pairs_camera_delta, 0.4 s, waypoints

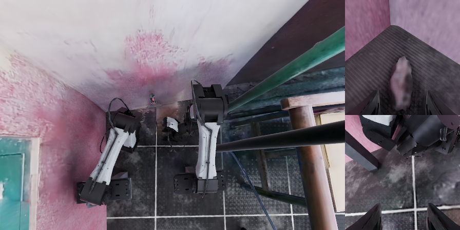R -42 102 934, -85 33 41, -5 -83 56, 45. L -316 50 1107, -59 -48 65, 71 -68 15, 46. Camera 1132, 3 -16 -99

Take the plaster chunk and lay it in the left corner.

R: position x=+0 y=+0 z=+0 rotation rx=-0.1 ry=+0.0 rz=+0.0 grip=+1 | L: position x=+6 y=+0 z=-47 rotation rx=-0.6 ry=-0.3 rz=+0.2 grip=+1
